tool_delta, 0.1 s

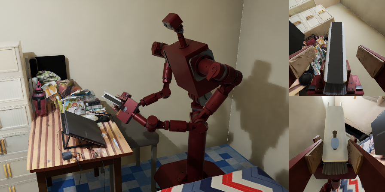R -173 632 1623, -23 -39 -89, -54 81 -21, 38. L -179 617 1588, -78 -39 49, 54 -82 21, 74. Base. Camera 841, 0 34 94, 100 0 0

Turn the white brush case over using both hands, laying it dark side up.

R500500500500500500462 L498503514499500500501
